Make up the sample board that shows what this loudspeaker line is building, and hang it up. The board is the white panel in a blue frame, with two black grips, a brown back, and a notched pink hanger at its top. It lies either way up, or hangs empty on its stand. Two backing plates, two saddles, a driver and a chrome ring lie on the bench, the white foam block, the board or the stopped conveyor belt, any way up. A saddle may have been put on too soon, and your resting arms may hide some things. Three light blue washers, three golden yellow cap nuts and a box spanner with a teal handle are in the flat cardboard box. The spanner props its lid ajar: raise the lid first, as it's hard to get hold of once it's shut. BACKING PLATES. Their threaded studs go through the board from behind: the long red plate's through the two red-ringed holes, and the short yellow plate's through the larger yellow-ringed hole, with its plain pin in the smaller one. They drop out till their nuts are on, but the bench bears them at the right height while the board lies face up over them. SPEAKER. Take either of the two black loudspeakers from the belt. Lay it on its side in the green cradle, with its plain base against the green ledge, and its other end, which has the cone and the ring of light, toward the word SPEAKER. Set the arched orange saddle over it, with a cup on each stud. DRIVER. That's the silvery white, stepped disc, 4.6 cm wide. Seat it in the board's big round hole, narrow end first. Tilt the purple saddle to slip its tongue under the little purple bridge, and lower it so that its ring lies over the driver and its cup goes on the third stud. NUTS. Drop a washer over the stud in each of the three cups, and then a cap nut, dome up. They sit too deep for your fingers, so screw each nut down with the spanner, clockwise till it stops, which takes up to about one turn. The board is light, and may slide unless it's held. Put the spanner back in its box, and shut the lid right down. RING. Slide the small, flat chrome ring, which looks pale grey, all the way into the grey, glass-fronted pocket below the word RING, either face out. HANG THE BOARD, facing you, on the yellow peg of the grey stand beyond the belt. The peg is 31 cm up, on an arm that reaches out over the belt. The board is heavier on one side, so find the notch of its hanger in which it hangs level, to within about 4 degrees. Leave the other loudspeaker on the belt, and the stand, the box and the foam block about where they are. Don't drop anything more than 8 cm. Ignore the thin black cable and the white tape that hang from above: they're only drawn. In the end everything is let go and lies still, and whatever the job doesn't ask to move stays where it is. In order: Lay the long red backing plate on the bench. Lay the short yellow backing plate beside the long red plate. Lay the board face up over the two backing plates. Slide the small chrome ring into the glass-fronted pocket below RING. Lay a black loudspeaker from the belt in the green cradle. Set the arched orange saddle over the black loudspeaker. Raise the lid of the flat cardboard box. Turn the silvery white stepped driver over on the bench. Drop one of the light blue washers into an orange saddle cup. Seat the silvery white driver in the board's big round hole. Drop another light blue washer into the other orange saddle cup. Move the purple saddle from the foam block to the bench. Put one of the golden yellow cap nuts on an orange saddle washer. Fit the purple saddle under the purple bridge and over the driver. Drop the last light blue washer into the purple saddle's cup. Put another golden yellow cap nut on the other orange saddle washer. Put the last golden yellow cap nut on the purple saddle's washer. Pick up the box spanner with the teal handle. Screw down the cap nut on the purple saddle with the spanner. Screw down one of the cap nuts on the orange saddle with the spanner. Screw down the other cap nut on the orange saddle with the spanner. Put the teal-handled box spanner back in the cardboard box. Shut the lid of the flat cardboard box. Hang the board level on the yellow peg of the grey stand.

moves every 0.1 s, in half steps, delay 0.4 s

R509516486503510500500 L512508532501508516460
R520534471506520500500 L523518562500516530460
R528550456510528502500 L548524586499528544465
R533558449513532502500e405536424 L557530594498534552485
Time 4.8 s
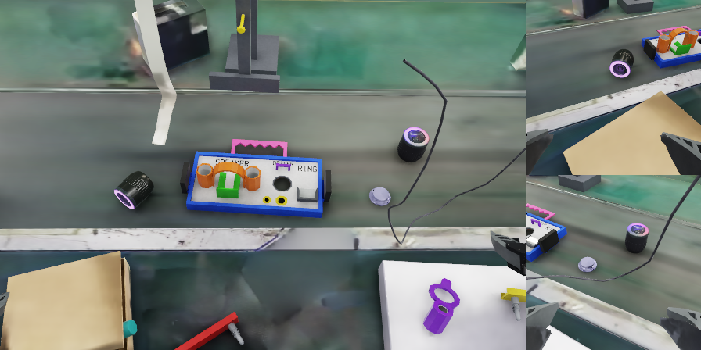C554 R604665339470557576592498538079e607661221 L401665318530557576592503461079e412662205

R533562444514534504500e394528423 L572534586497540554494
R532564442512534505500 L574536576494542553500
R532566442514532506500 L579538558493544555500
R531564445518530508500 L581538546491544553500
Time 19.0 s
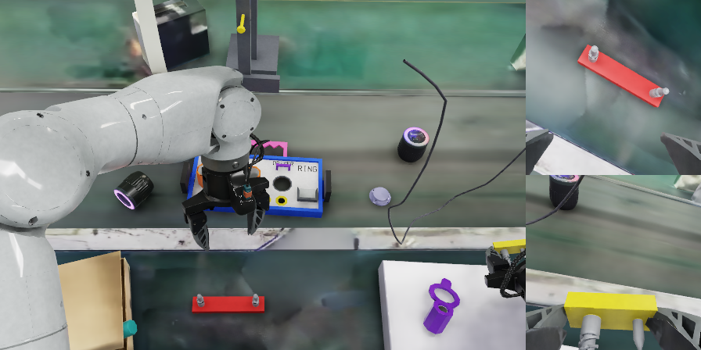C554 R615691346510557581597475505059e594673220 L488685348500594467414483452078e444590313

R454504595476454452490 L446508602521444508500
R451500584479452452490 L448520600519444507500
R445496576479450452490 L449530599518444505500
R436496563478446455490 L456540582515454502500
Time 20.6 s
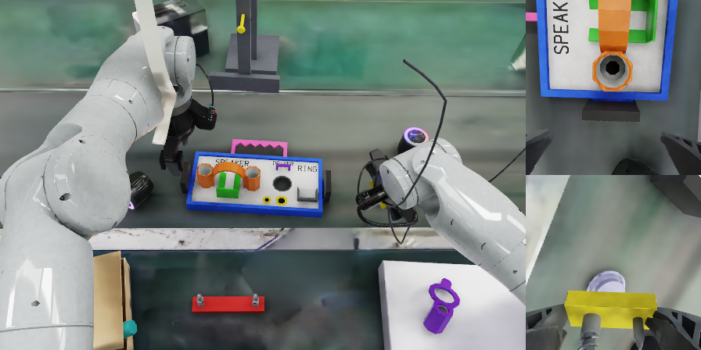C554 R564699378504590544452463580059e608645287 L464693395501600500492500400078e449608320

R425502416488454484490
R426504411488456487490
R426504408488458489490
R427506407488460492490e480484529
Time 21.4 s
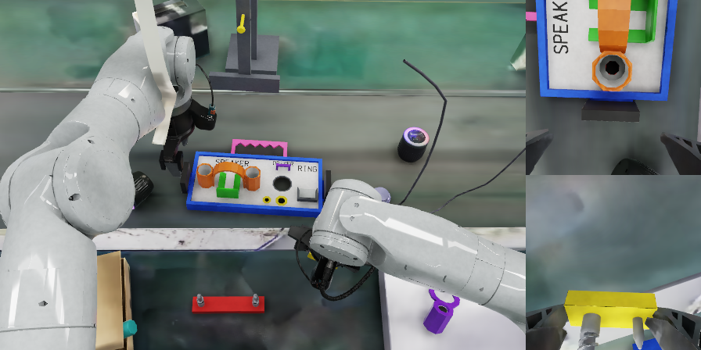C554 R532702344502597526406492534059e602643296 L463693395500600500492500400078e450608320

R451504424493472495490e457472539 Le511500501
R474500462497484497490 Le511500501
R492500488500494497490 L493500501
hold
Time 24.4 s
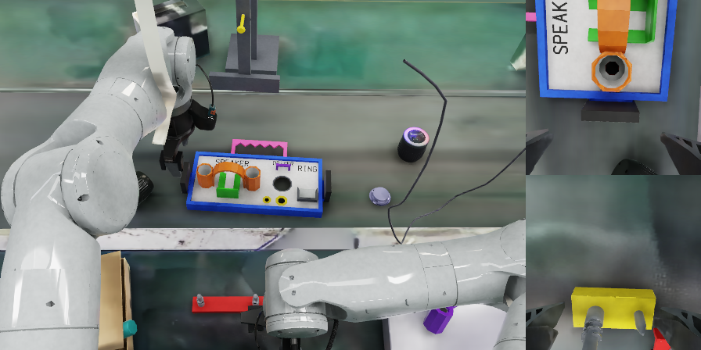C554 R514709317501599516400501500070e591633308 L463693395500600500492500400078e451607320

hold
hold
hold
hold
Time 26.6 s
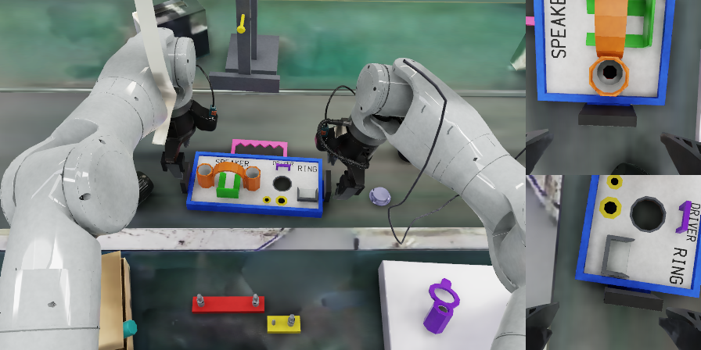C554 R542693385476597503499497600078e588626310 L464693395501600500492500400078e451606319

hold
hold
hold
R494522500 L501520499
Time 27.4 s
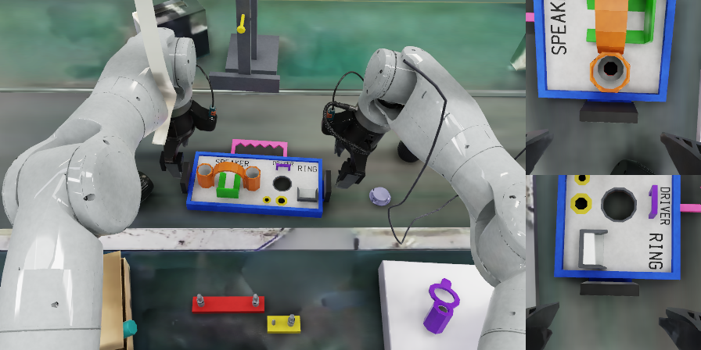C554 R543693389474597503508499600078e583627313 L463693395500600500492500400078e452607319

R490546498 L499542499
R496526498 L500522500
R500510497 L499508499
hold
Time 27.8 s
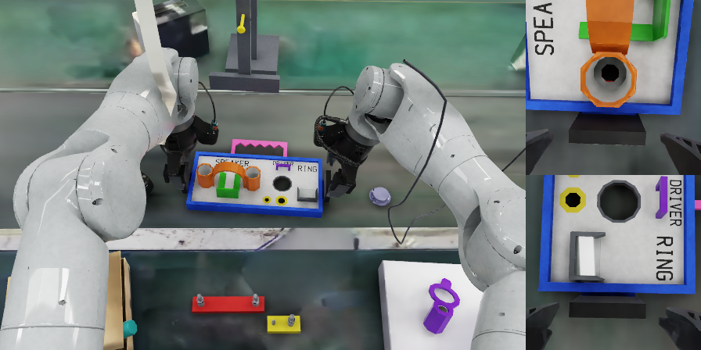C554 R540703389474597503508499600078e581631313 L464704395500600500492500400078e452612320

hold
R500502500500500500460 L499500499499500501460
R500502500500500500460 L499500499499500501460
R500502500500500500460 L500500500500500500460
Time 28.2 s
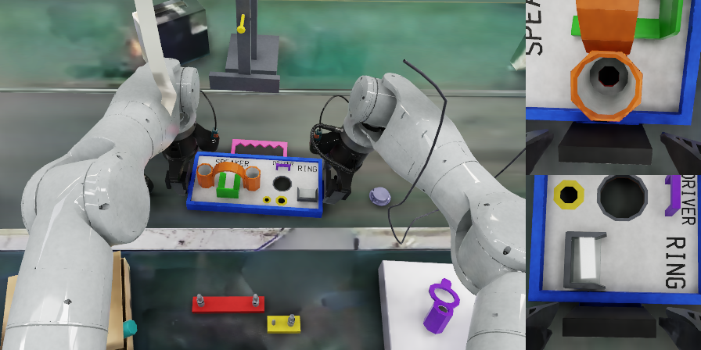C554 R539707389474597502508500600078e579633314 L464708395500600500492500400078e453615321

R500502500500500500460 L500500500500500500460
R500502500500500500460 L500500500500500500460
R500502500500500500460 L500500500500500500460
hold
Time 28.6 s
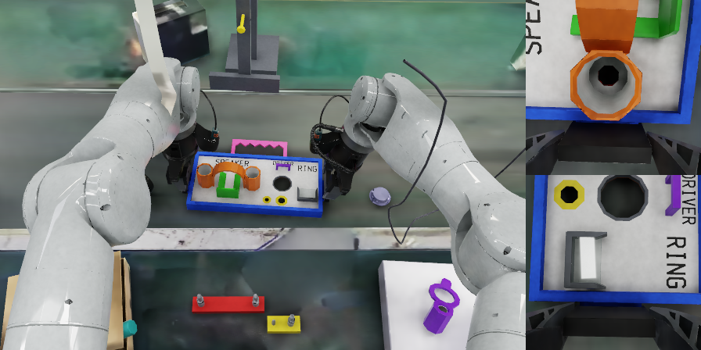C554 R539707389474597502508500600056e579633314 L464708395500600500492500400056e453616321

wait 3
R500472500 L500470500
R500440500 L500438500
R500414500 L500414500
R501408499 L500410497
R503426465 L502430460
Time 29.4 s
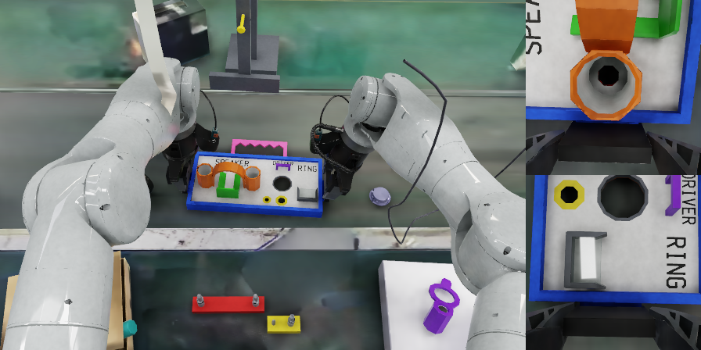C554 R539707388474597502508500600056e580633314 L463708395500600500492500400056e453614321

R504444435501498499490 L503446428500498500490
R504470408500496500490e584476450 L503470398499496499490
R504486400e581482444 L502486388
R506496390500494500490 L505496380499496499490
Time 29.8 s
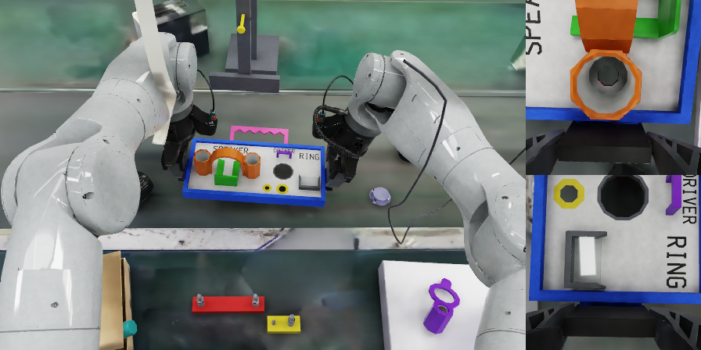C554 R539693387474597502508500600056e584627312 L463693393500600500492500400056e451603318

R506496393 L505494380e441440443
R503498393500494500490 L504494381499496501490e437452444
R503498393 L504496381
R503498390 L504498381
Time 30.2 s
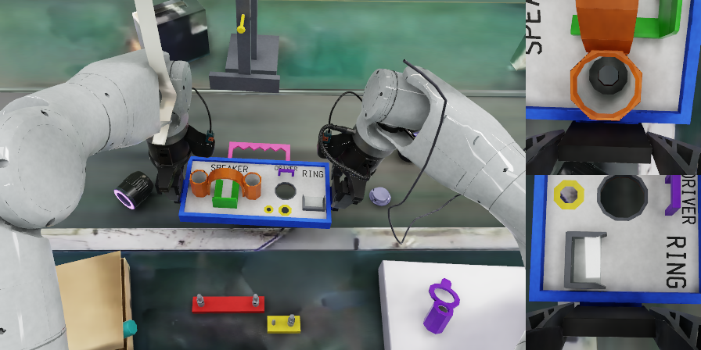C554 R539688369474597502507500600056e598624303 L464689374500600500494500400056e443584308

R502498391500496500490 L504498381500498500490
R503500395 L504498384499496499490e448480447
R501500400500496500490 L502500388e445490453
R502520436 L504522429
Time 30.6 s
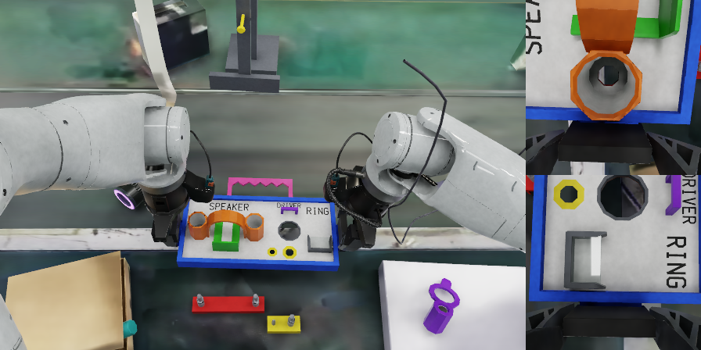C554 R540688348474597501504500600056e610624291 L464689350499600500496500400056e433574297

R502542469 L502542466
R501532489 L501532486
R500512492 L501512489
hold
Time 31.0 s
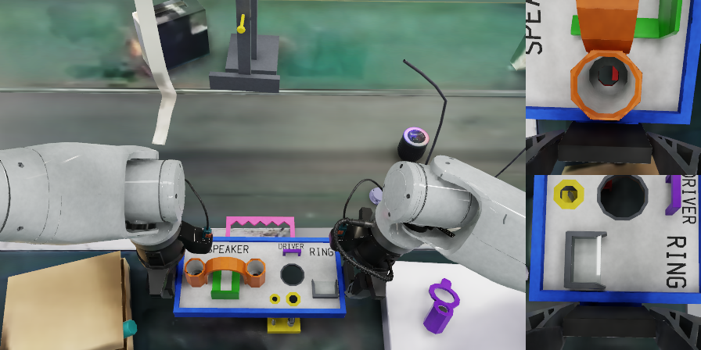C554 R541689328474597501502500600056e617625279 L465690330500600500498500400056e424570289

hold
hold
R500502500 L500504497
R500506500 L500508497
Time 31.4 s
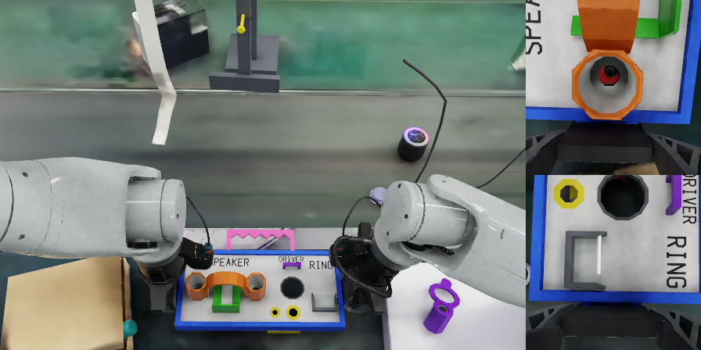C554 R541694325474597500502500600056e618626277 L465694327500600500498500400056e423572290

R500512500 L500514497
R500516500 L500518497
R500518500 L500520497
R499518501 L500520497
R500524503 L500524497
R500528503 L500530497
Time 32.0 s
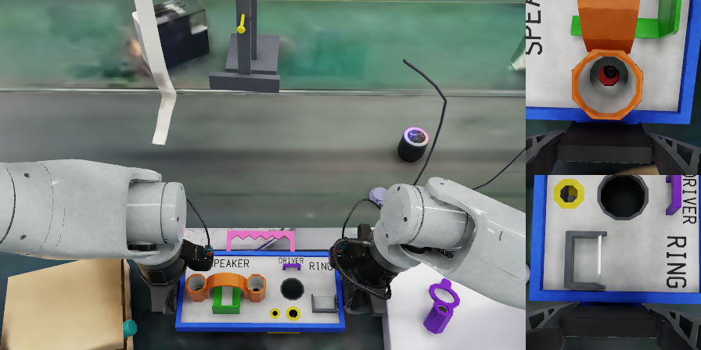C554 R541696325474597501502500600056e618627277 L465696327500600500498500400056e423573291

R500530500 L500532497
R500530500 L500532497
R501524501 L500526500
R500520503 L500522500
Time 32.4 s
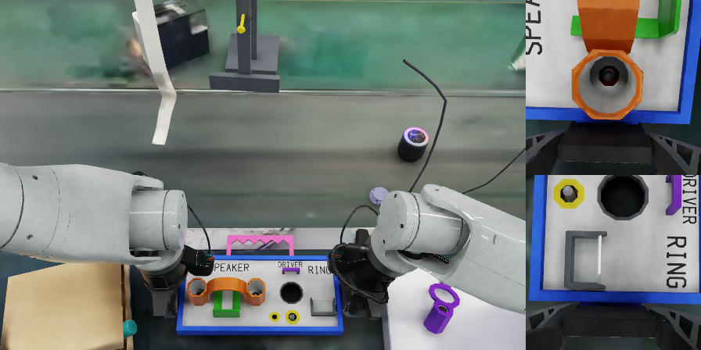C554 R541700325474597501502500600056e618628278 L465700326500600500498500400056e424575294

R500510503 L500512500e494514508
R500504503 L499506499e493508504
hold
hold
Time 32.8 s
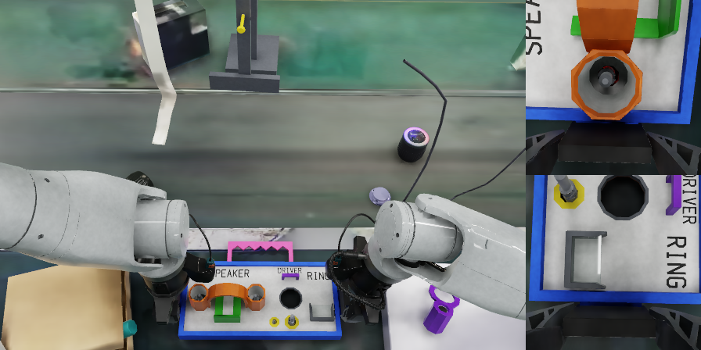C554 R541706325474597500502500600056e618630278 L465706326500600500498500400056e424578298

hold
R500500503500498500521 L500500500500498500521
R500500503500498500521 L500500500500498500521
R501500501500500500518 L500500500500498500518
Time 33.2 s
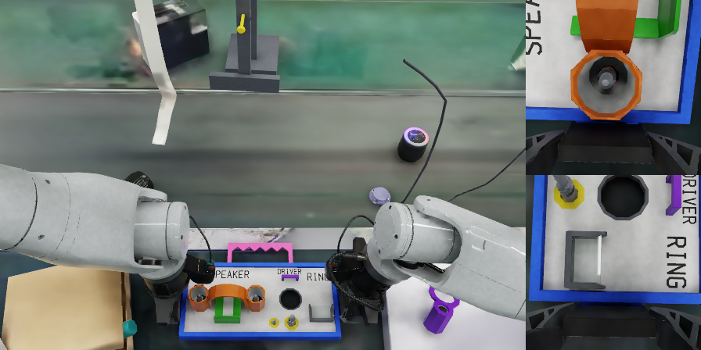C554 R541707325474597500502500600056e617630278 L465707326500600500498500400056e423579298

hold
hold
hold
hold
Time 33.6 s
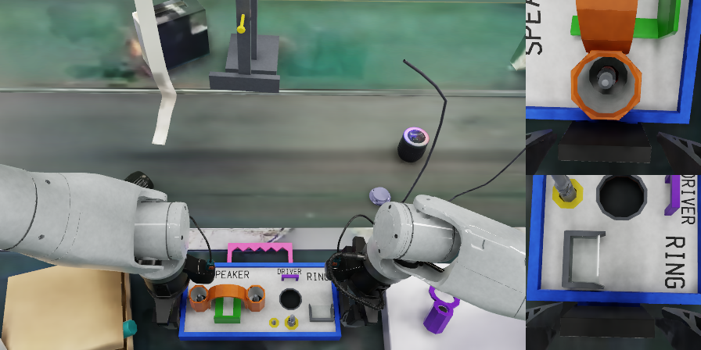C554 R541707326474597500501500600074e617630278 L465707326500600499499499400074e423579298

R507472499 L500472500
R513446499 L500444500
R517432507 L501430504
R518432505 L501430504
R511458506 L501456504
R503484506 L500484506
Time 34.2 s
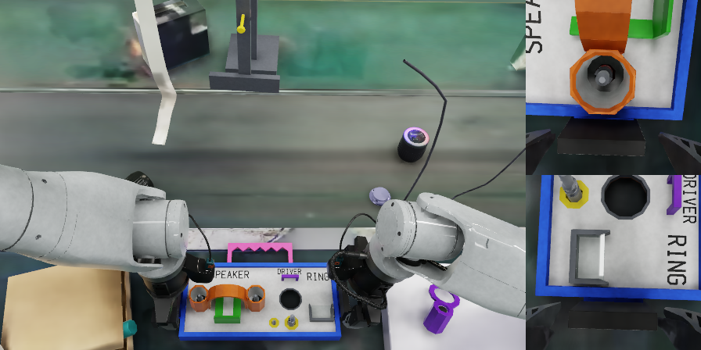C554 R542704325474597499501501600075e618629277 L465704326500600499499499400075e423578297

Le493506501
hold
hold
hold
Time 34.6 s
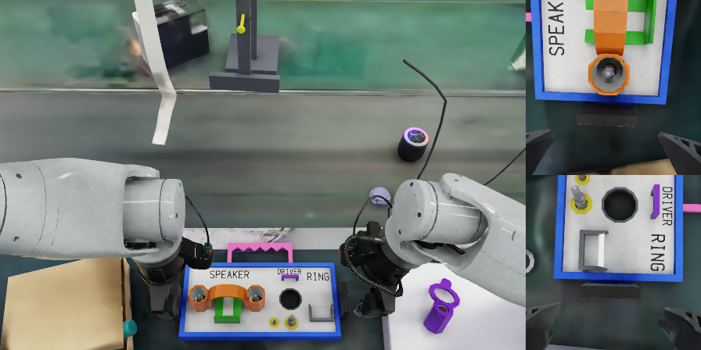C554 R544693326474597500501500600075e619626275 L465693326500600500499500400075e422572290

hold
R494504484500480497477 L485500532500486500500
R488508468502460496477 L471502566500472500500
R480514451502446496486 L455504599501460501500
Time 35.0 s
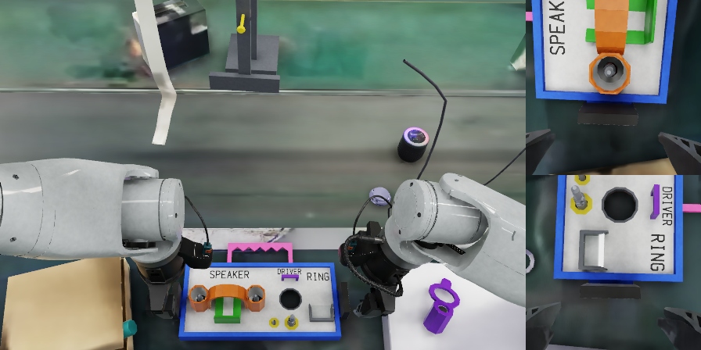C554 R544693325474597500501500600075e619625275 L465693326500600500499500400075e421573290

R479516444499438496500 L448504610501454501500
R478516439497434497500 L445504616501452501500
R476516441499434499500 L445504613501452501500e503544543
R478516439497434500500 L445506613501452501500e512548546
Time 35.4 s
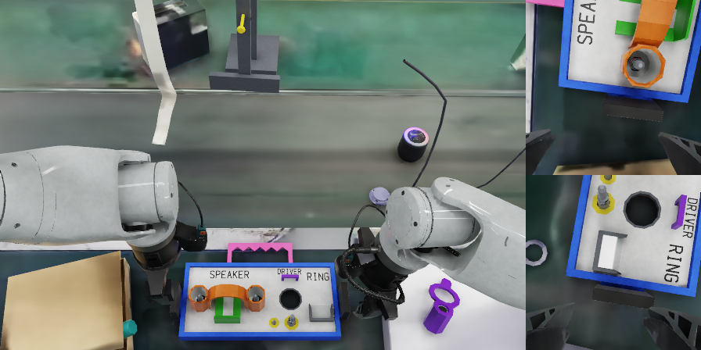C554 R543694322476597497482499598054e619625276 L461693334501600499512499401075e421575292

R478516439496434501500 L450506615500452500500
R482516447496444504500 L445504616501452501500
R483514451496450504500 L444506614501452501500
R490508471496472501500 L450506603501458501500
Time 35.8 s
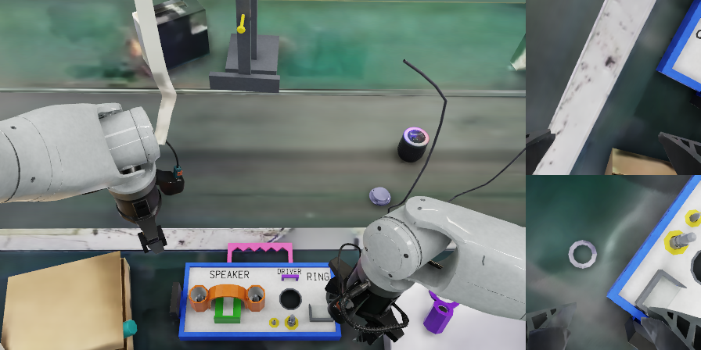C554 R538697310482597486439500579053e617626280 L451694356500600499544499410075e423582300

R496504487497492500500 L455506591501462501500
L472504552501478501500
Re500488500 L486504520501494501500e518514511
Re499488501 L496502501e511498503
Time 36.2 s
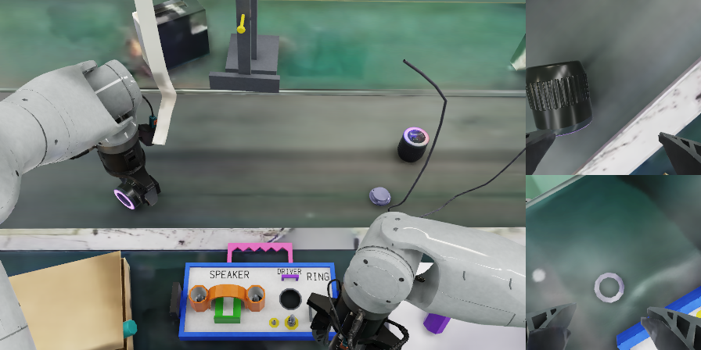C554 R535700301487597479414500551053e615626284 L441694378501600499571499429075e428592309

L493500501
L496498501
hold
hold
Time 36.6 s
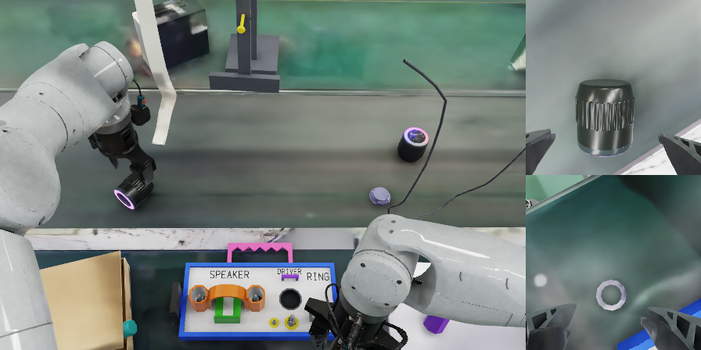C554 R534700300487597478413500550053e614626285 L438695387501600499579499439075e433600314

hold
hold
hold
hold
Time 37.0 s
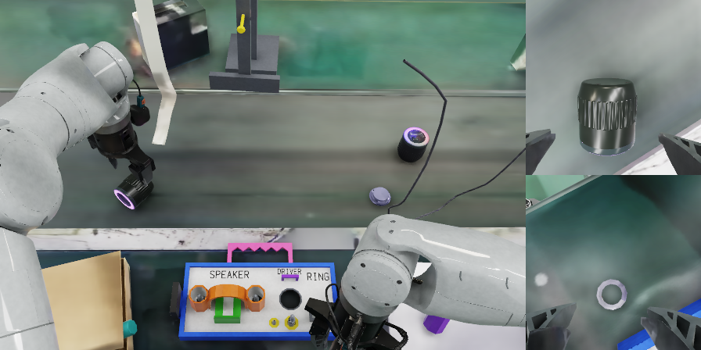C554 R535700300487597478413500550053e614625285 L437695387500600499579500438075e433599315

R497532497
R495564491
R497572484
R497562484
R499536490
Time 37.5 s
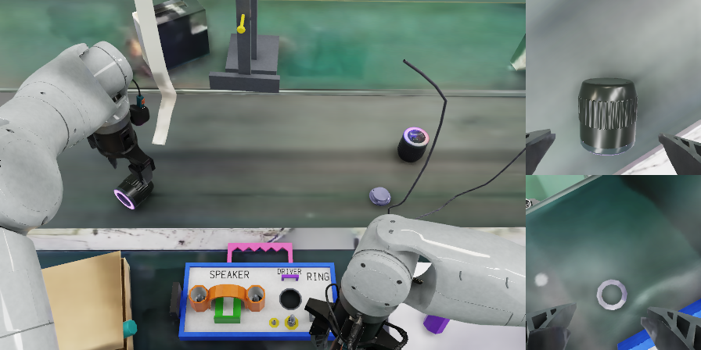C554 R534701300487597478413500550053e614626285 L437695387500600500579500439075e433599314

R502514493
hold
hold
R500502500500502500460
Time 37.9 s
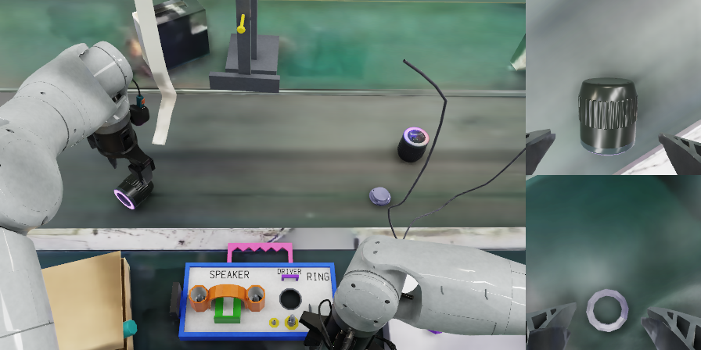C554 R533713298487597478413500550053e613629287 L437695387500600500579500439075e433599314

R500502500500502500460
R500500500500502500460
R500500500500500500470
R500500500500500500470
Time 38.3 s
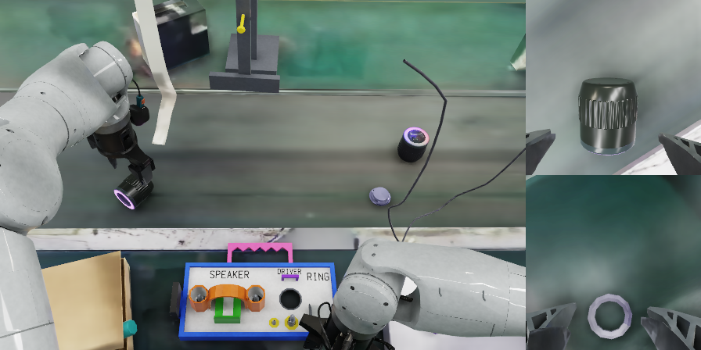C554 R533714298487597478413500550047e613630287 L437695387500600500579500439075e433599314

R500500500500500500470
hold
hold
hold
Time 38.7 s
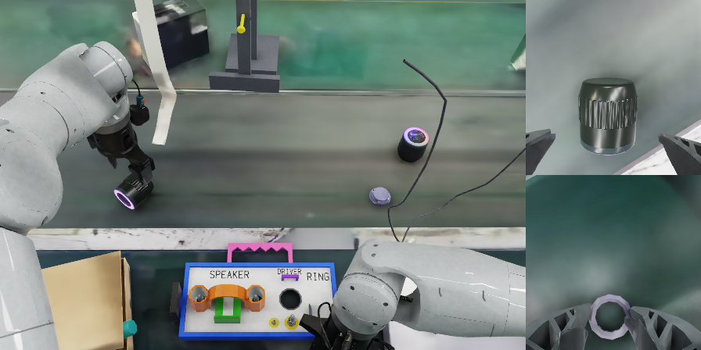C554 R533714298487597478414500550031e613630287 L437695387500600500579500439075e433599314

hold
R500470500
R500440500
R497434535504520499490
R495444563506540497490
R495464588504554499490
R493476597504560499490
R491482601503562500490
R490482600501562501490
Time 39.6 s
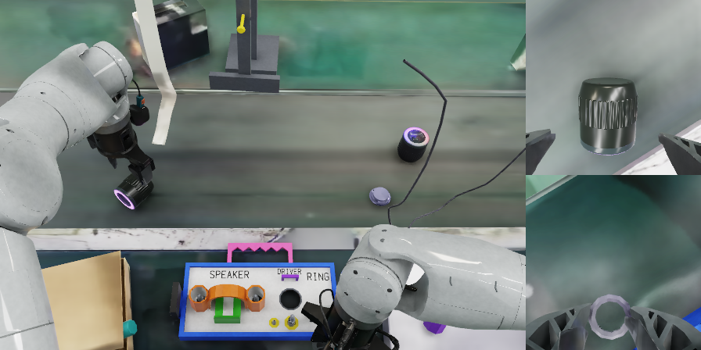C554 R533704301486597479419501559030e613627286 L437695387500600500579500439075e433599314

R492486587500554503490
R492488572498544504490
R495494539499524501490
R498496513500508500490
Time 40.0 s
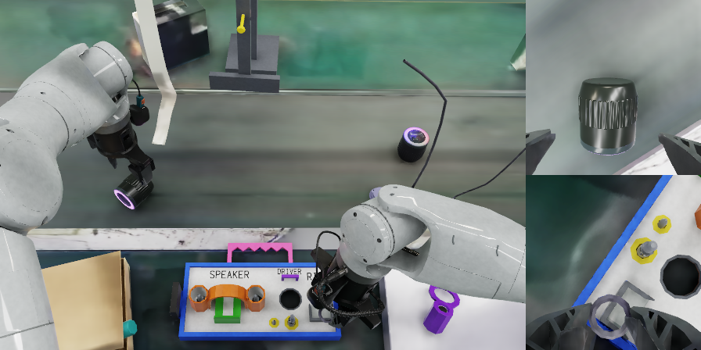C554 R532700320479597488451500587030e612626288 L437695387500600500579500439075e433599314

hold
hold
hold
hold
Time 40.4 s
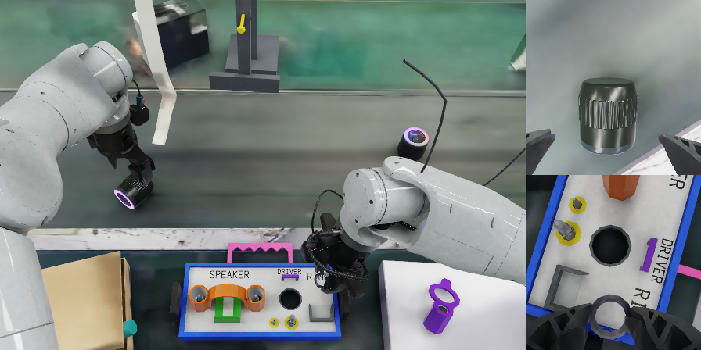C554 R531698332475597494475500597030e610627291 L437695387500600500579500439075e433599314

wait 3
R500522500
R500546500
R500552497
R499544496
R500532497
R502526496
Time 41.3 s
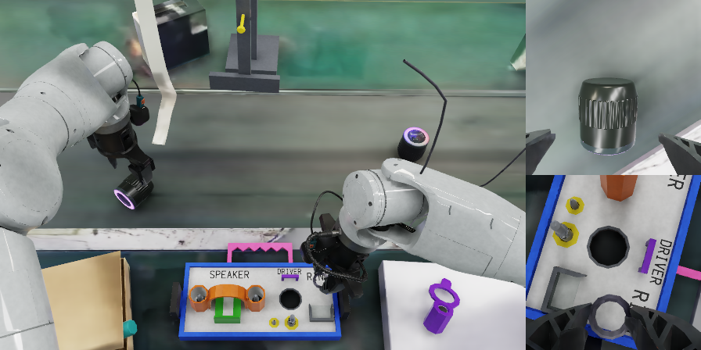C554 R530700332475597494476499597030e610627291 L437695387500600500579500439075e433599314

R501514499
R500506500
hold
hold
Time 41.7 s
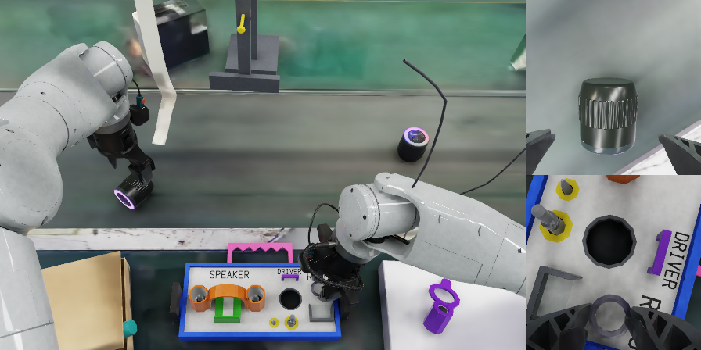C554 R530708332475597494476500597030e609630292 L437695387500600500579500439075e433599314

R500502500500498500514
R500502500500498500508
R501502499500500500506
hold
hold
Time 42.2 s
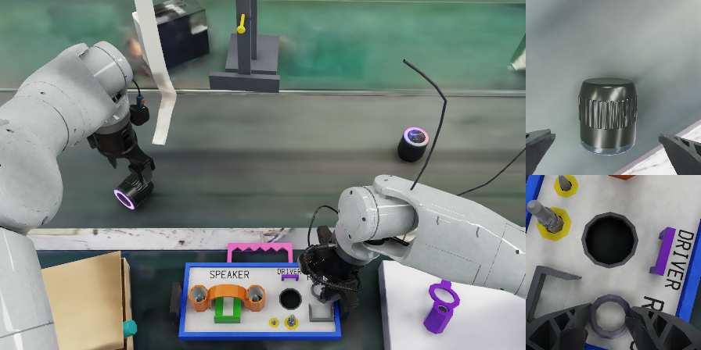C554 R530709331475597494476500597031e609631292 L437695387500600500579500439075e433599314

hold
R500492500
R500482500
R499484501
R500490503
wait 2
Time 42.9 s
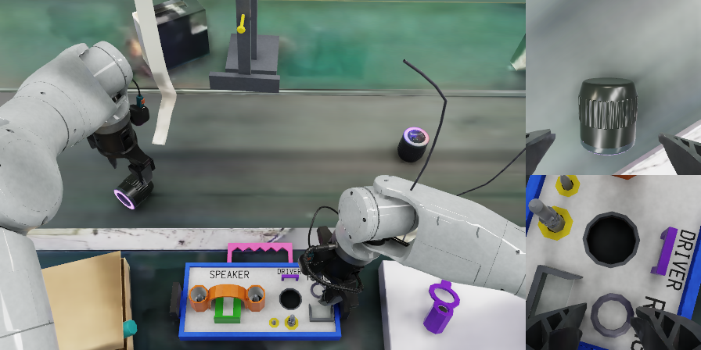C554 R531708331475597493475500597038e609631292 L437695387500600500579500439075e433599314

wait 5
R498500507500508492462
R499502514501516483462
R497502521504520478476
R499502523504524475495
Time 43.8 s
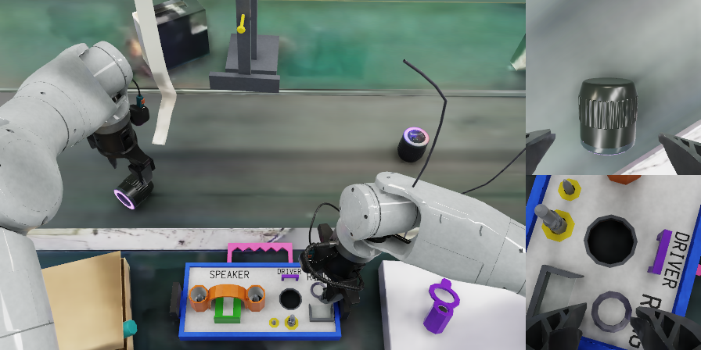C554 R531707331475597494475500597038e609630292 L437695387500600500579500439075e433599314

R497500521503522476500
R497500521503520479500
R499508517502514485500
R514510522505508485500e465430526
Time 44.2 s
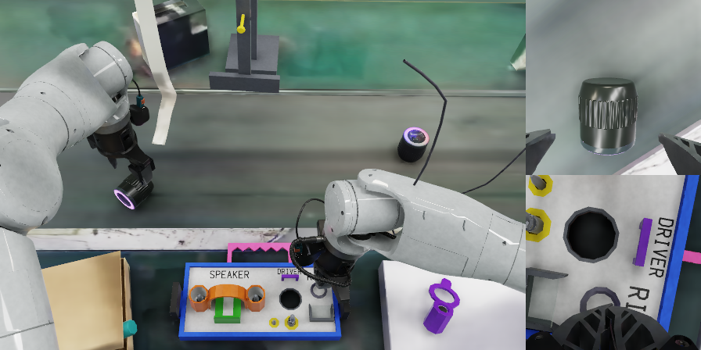C554 R531707334487599497488501599000e605628297 L437695387500600500579500439075e433599314

R515508505505502490500
R505508482
R502504469
R502500466
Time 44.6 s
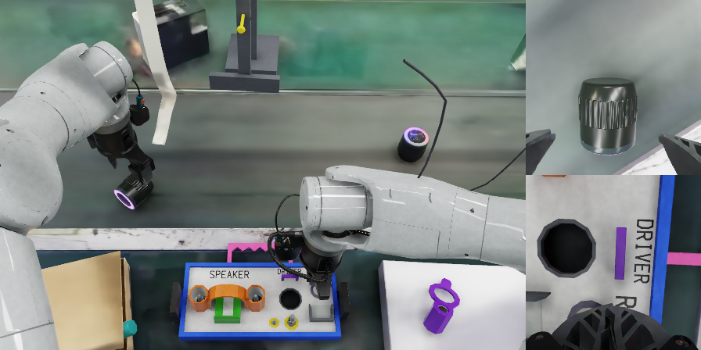C554 R529708336498600498500502600000e597619304 L437695387500600500579500439075e433599314

R503500470
R504500475
R503500479
R502500482
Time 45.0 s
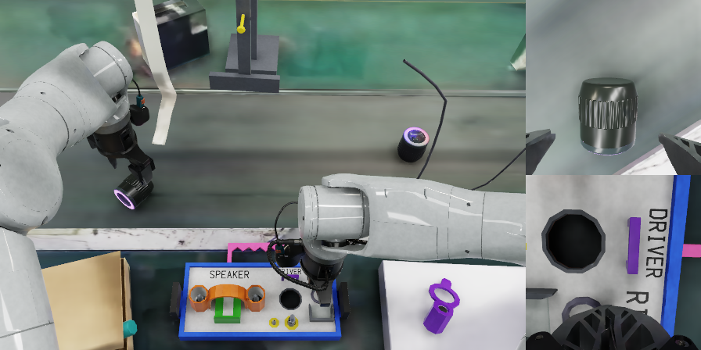C554 R530709333500600499501501600000e595614305 L437695387500600500579500439075e433599314

R502500490
hold
hold
hold
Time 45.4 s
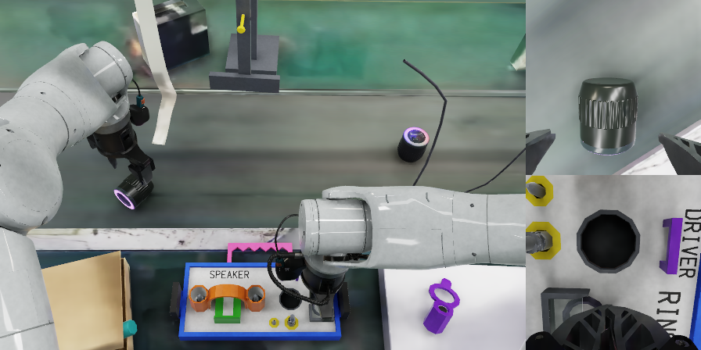C554 R530709328500600499501501600000e595610304 L437695387500600500579500439075e433599314

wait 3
R501490510500500500540
R502480520500500500540
R500458524501502501540
R500440521501502501521e488436487
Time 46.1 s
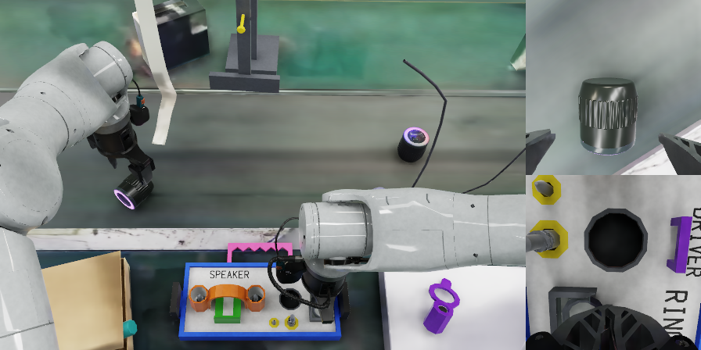C554 R530709327500600500501500600000e595609304 L437695387500600500579500439075e433599314

R499434520503500500508e484428485
R504436523
R501464513
R501486507
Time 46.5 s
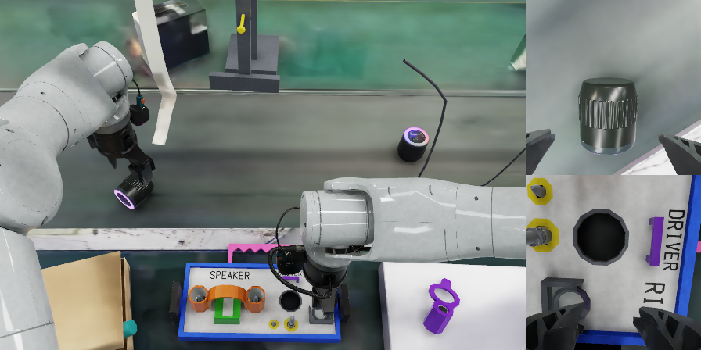C554 R530704329500600498501502600045e595605303 L437695387500600500579500439075e433599314

hold
hold
hold
hold
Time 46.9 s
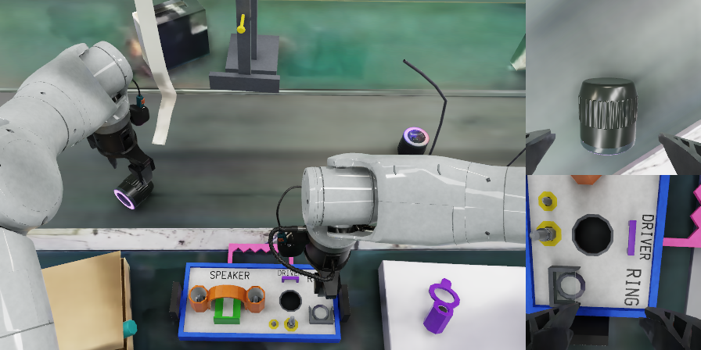C554 R531694332500600500501500600050e593596301 L437695387500600500579500439075e433599315

R466494492498500507505 L500532500
R433488485501502513505 L500564500
R403482479502500517500 L502576496499498501500
R388482471499500520500e464510529 L500564497
R395482473499500517500e457500527 L501534499
R410484481502498514500 L503512500e518502505
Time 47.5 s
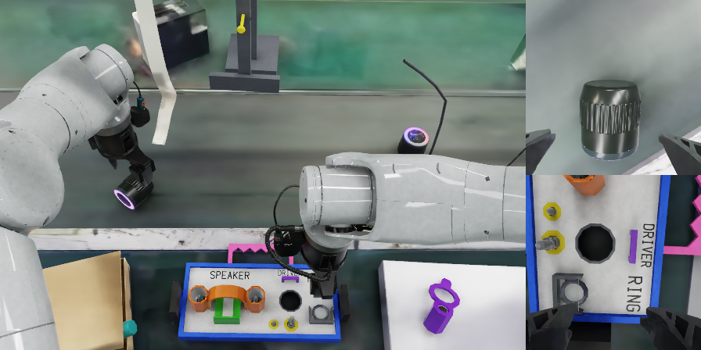C554 R527693331497600500502500600053e592596302 L437699388500600500579500439075e433601315

R450490489500498508500 Le517496504
R482498495 L491498502
L494498503500500500460
L499498501500500500460
